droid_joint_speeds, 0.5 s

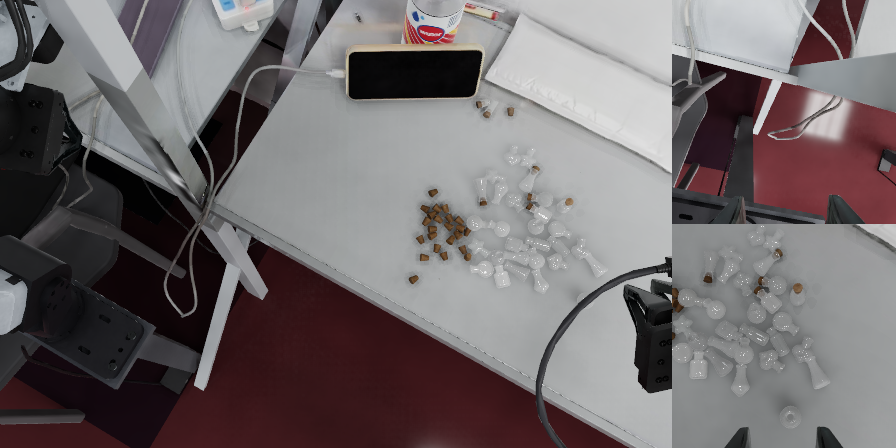R joints 2 66 48 -36 -26 -29, 291 -223 157, 49 47 -73, 66 -75 -4, 24. L joints 3 51 68 -90 2 -14, 143 312 225, 31 -3 -95, 27 -96 11, 30. Camera 58 -22 795, 23 13 -96, 49 -87 0

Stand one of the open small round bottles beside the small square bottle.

[0.28, 0.61, -0.33, 0.98, -0.31, -0.29, 0.76, -2.08, -0.05, -0.37, 0.01, -0.22, -2.28, 0.69]
